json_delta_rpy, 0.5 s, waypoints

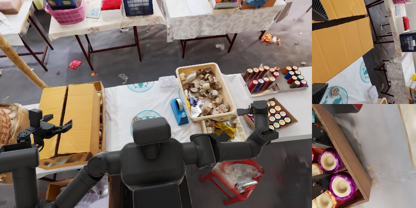R 312 -786 23, 1 -39 -92, 98 -19 9, 53. L 270 439 424, 75 -29 -59, -38 -93 -2, 108. Camera -193 -15 1288, 49 -3 -87, -10 -99 -2

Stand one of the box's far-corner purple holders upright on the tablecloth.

{"right": {"position": {"x": -0.4, "y": 1.2, "z": -1.2}, "rotation": {"roll": 0.0, "pitch": -0.1, "yaw": 0.5}, "grip": 0.45}}
